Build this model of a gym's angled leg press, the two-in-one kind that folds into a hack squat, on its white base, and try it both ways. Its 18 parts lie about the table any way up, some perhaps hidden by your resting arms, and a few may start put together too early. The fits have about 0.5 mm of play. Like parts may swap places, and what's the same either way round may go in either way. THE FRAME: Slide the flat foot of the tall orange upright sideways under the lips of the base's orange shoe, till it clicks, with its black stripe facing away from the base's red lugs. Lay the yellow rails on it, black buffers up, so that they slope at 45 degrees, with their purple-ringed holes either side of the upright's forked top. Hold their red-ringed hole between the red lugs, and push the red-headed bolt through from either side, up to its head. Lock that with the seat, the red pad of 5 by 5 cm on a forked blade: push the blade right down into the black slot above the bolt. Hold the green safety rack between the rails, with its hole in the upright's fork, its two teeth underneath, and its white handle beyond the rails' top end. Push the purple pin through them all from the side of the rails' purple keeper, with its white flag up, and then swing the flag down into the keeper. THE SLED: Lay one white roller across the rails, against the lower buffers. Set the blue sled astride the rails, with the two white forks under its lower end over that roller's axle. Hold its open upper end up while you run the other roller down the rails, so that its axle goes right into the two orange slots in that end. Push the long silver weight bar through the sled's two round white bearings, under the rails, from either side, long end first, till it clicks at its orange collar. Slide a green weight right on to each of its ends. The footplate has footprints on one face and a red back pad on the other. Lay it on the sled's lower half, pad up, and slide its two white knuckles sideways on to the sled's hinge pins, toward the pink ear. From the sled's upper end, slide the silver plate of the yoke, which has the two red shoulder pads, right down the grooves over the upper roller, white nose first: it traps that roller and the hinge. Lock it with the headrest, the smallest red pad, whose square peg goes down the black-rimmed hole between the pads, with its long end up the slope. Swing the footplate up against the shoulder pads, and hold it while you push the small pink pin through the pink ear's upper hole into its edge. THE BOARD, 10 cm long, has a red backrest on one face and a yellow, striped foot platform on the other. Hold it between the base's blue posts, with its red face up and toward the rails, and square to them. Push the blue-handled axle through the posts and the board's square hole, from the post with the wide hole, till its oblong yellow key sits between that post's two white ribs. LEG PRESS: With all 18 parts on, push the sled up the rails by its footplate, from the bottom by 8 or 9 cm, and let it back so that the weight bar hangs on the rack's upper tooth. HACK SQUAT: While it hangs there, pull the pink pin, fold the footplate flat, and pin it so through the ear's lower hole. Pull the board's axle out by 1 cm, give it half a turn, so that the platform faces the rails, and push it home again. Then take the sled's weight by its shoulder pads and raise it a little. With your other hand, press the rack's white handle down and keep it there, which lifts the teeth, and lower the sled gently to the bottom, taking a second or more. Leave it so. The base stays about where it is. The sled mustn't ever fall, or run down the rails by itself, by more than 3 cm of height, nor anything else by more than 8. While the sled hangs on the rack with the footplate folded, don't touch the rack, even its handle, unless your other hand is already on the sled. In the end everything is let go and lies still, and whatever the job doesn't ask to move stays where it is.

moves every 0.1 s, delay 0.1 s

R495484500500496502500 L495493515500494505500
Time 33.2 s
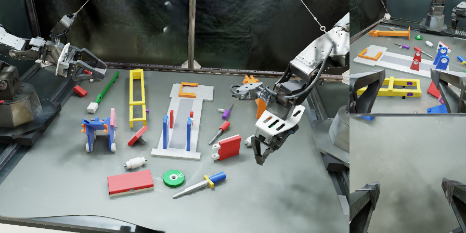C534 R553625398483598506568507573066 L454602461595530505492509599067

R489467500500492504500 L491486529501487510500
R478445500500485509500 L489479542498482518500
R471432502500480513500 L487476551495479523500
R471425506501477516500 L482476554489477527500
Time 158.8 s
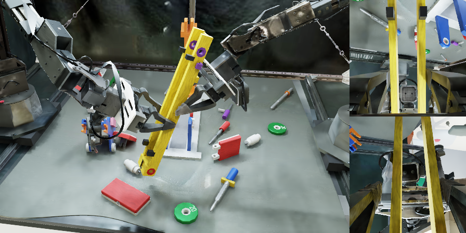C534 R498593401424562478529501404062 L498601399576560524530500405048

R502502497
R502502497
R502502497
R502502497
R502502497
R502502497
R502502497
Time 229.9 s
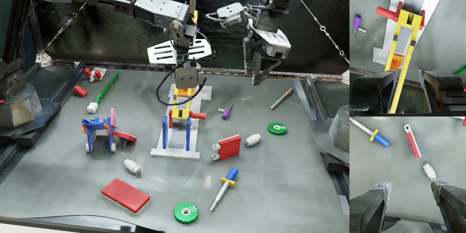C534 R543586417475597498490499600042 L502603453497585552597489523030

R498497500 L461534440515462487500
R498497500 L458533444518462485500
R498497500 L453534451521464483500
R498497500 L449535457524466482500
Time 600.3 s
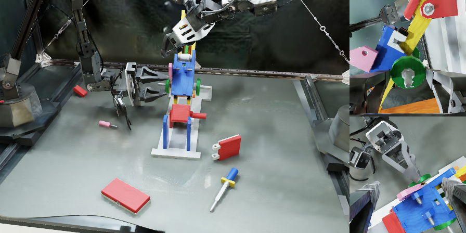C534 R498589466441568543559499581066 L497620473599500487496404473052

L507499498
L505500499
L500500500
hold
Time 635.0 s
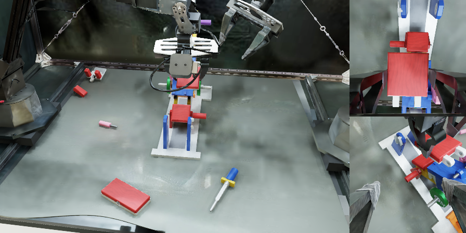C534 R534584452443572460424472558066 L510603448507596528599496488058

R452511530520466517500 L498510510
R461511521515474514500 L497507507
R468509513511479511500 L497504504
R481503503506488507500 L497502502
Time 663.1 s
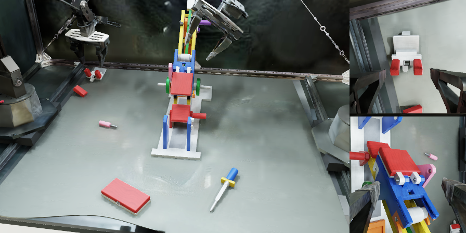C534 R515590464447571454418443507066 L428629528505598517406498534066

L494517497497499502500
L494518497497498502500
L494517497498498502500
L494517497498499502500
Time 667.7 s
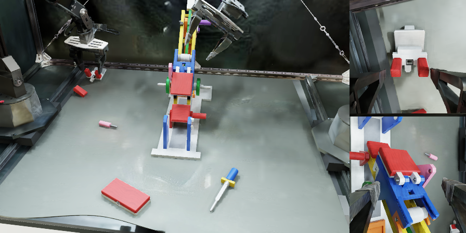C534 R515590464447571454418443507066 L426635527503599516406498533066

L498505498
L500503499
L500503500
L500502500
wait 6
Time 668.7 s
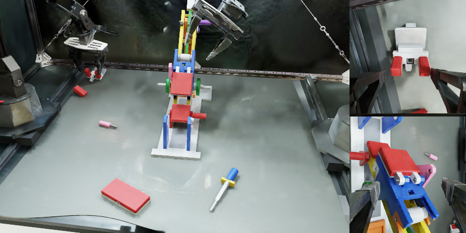C534 R515590464447571454418443507066 L425636527503599515406498533066

hold
hold
L500500501501500500460
L500500500501500500460
L500500500500500500460
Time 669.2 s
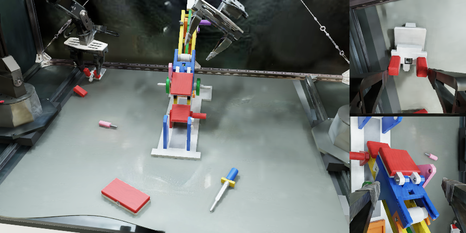C534 R515590464447571454418443507066 L425636527503599515406498533058

L500501499500500500460
L500500499500499500460
hold
hold
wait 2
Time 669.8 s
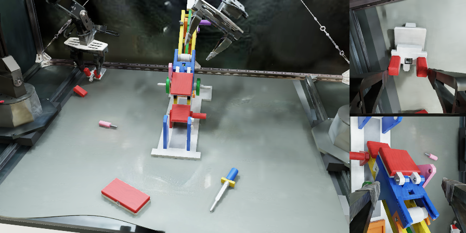C534 R515590464447571454418443507066 L425636527503599515406498533058

hold
hold
hold
hold
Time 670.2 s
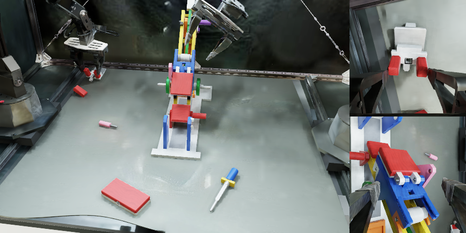C534 R515590464447571454418443507066 L425636527503599515405498533058

hold
R512495509497508494500 L499495499
R524489517494517488500 L498489500
R540487527492531482500 L512481499499503502490
R551488533491540478500 L529474500500507504490
R558493532490547476500 L548464498502510505490
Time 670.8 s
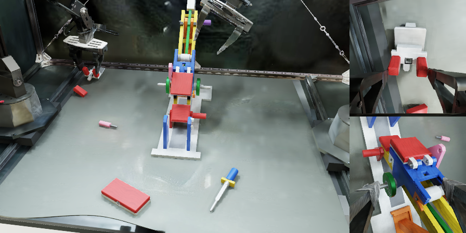C534 R524587470448577461415460534066 L426634526500599513406496534058

R561497529489550476500 L558459496504512506490
R562499526490553478500 L561456493505510505490
R563500524491554480500 L561455491506507504490
R563500521492555483500 L560454489507504501490
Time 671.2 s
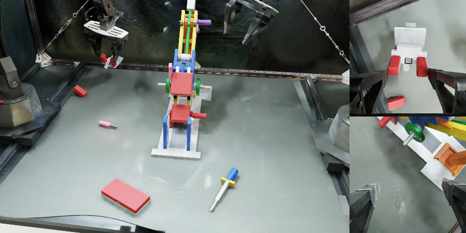C534 R545586480455587481449492585066 L445620523494598517411487544058

R563501520493555484500 L561453487508503498490
R563501517494556487500 L560451484508501496490
R562501513496557488500 L559451482508500495490
R562501510498557491500 L555449479509499494490
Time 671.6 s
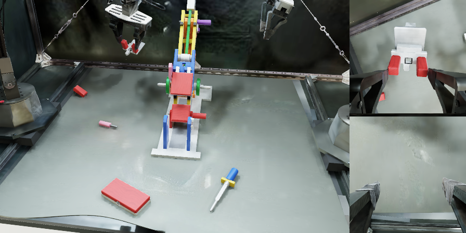C534 R568586486466594501519506598066 L465605517496597525411485544058

R561501509499557492500 L554448476510499493490
R556501507500553494500 L551446473512498492490
R551501505502548495500 L548444472513497492490
R540501504503537497500 L546445467513495490490
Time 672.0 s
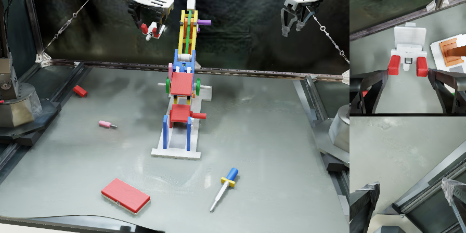C534 R588585487482597518579504561066 L483588508502593536409486539058

R531501503503529498500 L544447463513493489490
R505491505501512502500 L543466454510491489490
R482479507500499506500 L542482447508490488490
R454472511498490512500 L535507449504489491490
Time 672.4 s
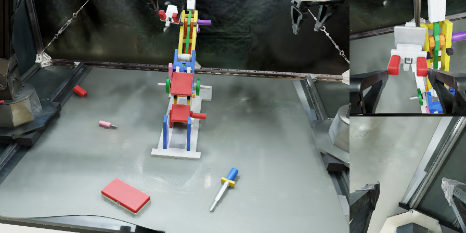C534 R596583487487596524594504534066 L498575493508587549404493527058

R436471514498485517500 L529523453500490493490
R424472513498482520500 L519528464498492496490
R421473511498481521500 L511525475497494498490
R419473507498481522500 L507518477496499499490
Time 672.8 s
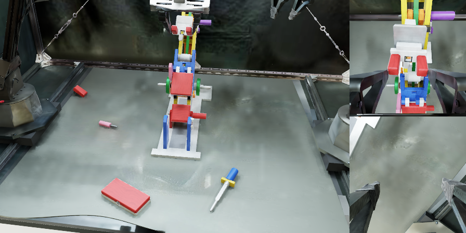C534 R575574490465592516584524548066 L506582481506585552401500512058

R418472505498482523500 L505510478496503500490
R420472501498483523500 L504505479497504500490
R423471499498484522500 L503504480497504500490
R437475498498487519500 L502499489
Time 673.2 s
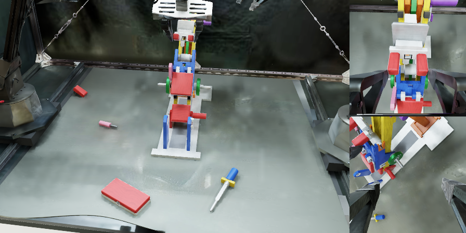C534 R547566491439579502563547562066 L507586477506587549401500512058

R450479497499490516500 L501497498
R470486500500494509500 L501496501
R485492501501497505500 L501496501
R493494502502499502500 L501496501
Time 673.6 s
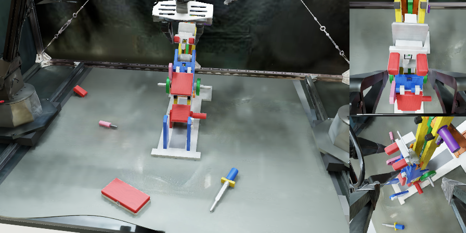C534 R533561490428569492549558565066 L507587475507587548401500513058

R495495502503499501500 L501496501
R496496502503499501500 L501496501
R496497502 L501496501
R497497502 L500496501
R497497502 L501496501
R497497502 L501496501
R496497501 L500496501
R497497502 L500496501
R497497501 L501496501
R498497502 L501496501
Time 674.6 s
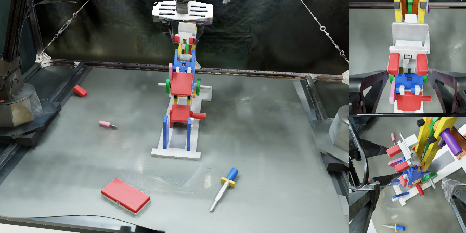C534 R532561490428569493548558566066 L507587475507587548401500513058

R497497502 L500496501
R497497501 L500496501
R498497501 L501496501
R498497501 L501496501
R498497501 L500496501
R497498502 L500496501
R498497501 L501496501
R498497501 L501496501
R498497501 L500496501
R498497501 L500496501
R497497501 L501496501
R498498501 L501496501
R499498501 L500496501
R499499501 L500496501
L501496501
L501496501
L500496501
L500496500497499499490
L501496500493499499490
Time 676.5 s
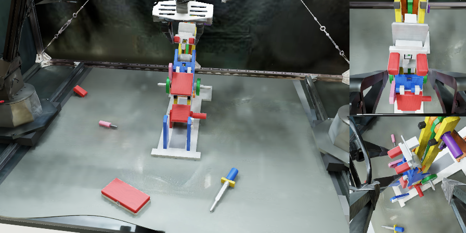C534 R531560491427568493547557567066 L507587475507588548401500513058

L502495501490499499490
L502495503490498499490
L502494503490498499490
L502494501489499498490
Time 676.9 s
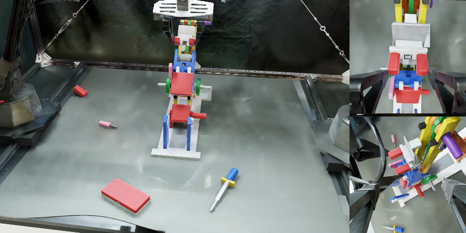C534 R531560491427568493547557567066 L507587474505592538401501511058

L502494500489499498490
L502494502489498498490
L502495500489499499490
L502495501489499498490
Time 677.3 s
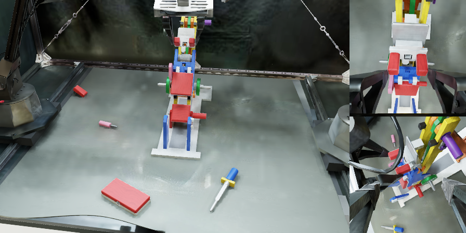C534 R531560491427568493547557567066 L508587474505597525400503508058

L501495501493499498490
L502494501497500498490
L502494501
L502494500
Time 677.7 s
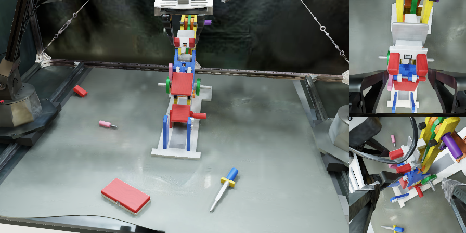C534 R531560491427568493547557567066 L508587474505598518400504507058

L502494501
L502494501
L501495501
L501495501
L501495501
L501495501
L501495501
L501495501
L501495501
L501495501
L501495501
L501495501
L501495501
L501495501
L501495501
L501495501
L501495501
L501495501
L501495501
L501495501
L501495501
L501496499501501499490
L501498497
L500500496
L500502495
L500501494
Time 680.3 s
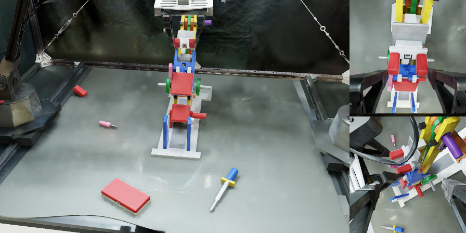C534 R531560491427568493547557567066 L508588474505598518400503507057

L500501494
L500500500500500500490
L500500500
hold
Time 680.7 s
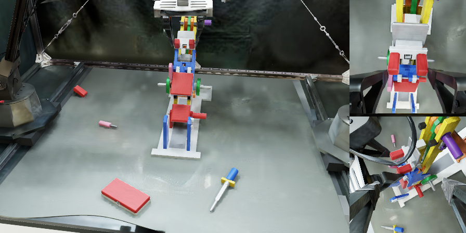C534 R531560491427568493547557567066 L507588474505598519400504507057

hold
L500500498
L501498497
L502497497
L502495497500501500490
L502495497
L502496497
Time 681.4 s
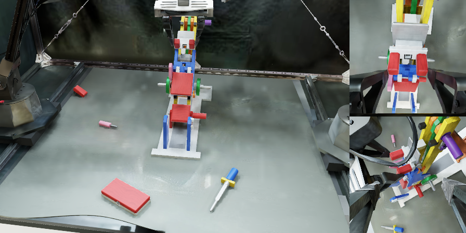C534 R531560491427568493547557567066 L508588474504598519400503506057

L502496497
L502496497
L502496497
L502496497
L502496497
L502496497
L501496498
L501497499
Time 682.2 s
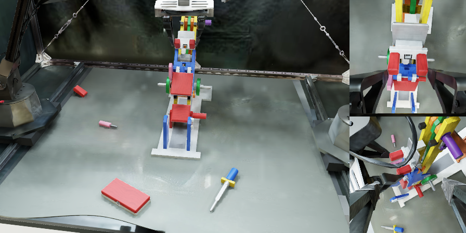C534 R531560491427568493547557567066 L508588473504598519400503507057

L501497499
L501497500
L500498500
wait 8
L500498501
hold
hold
hold
L500500499
L500502497
L499504497
L499504497
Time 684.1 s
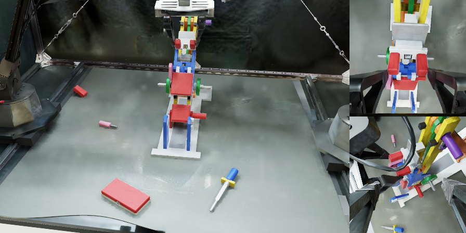C534 R531560491427568493547557567066 L508588472505598519400503508057

L499502498
hold
L498499500
L498499500
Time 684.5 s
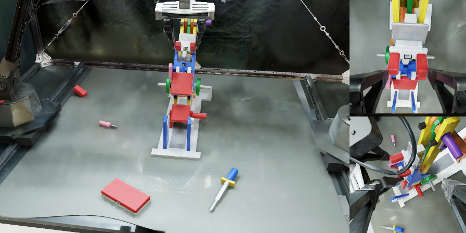C534 R531560491427568493547557567066 L508589472504598519400503508057

L499498500
L499498500
L499498500
L499498500
L499498500
L499498500
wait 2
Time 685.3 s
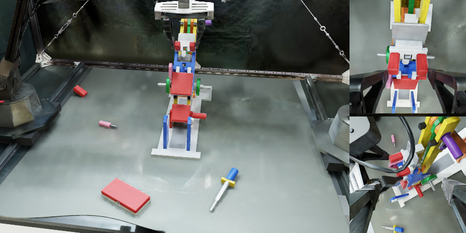C534 R531560491427568493547557567066 L508589472505598519400503508057

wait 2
L500503499
L500506498501500499490
L500505498
L500502499
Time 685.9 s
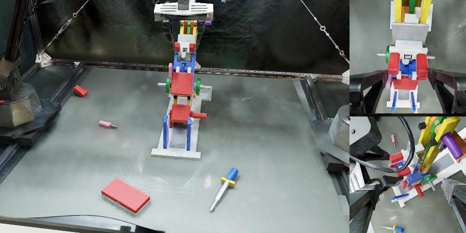C534 R531560491427568493547557567066 L508590471505598519400504507057

hold
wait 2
L500501501
hold
L500501500
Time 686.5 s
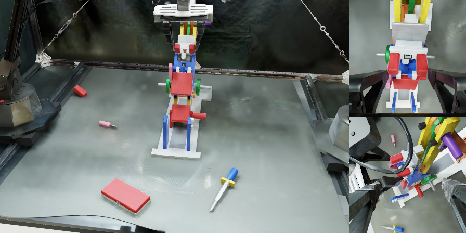C534 R531560491427568493547557567066 L508591471506598520400504508057

L500501499
L500502499
L500502498
L500502498
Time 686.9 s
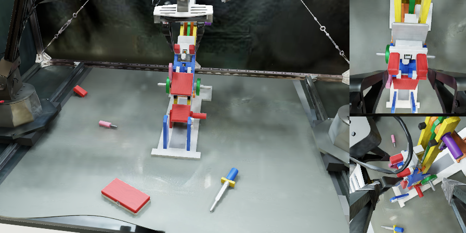C534 R531560491427568493547557567066 L508591471506598520400504508057

L500503499
L500502498
L500503497
L500504497
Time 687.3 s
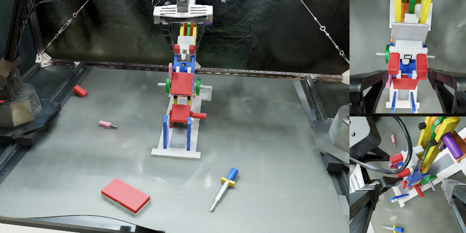C534 R531560491427568493547557567066 L508591470506598520400505507057

L499506495
L499508493
L499510491
L500511490
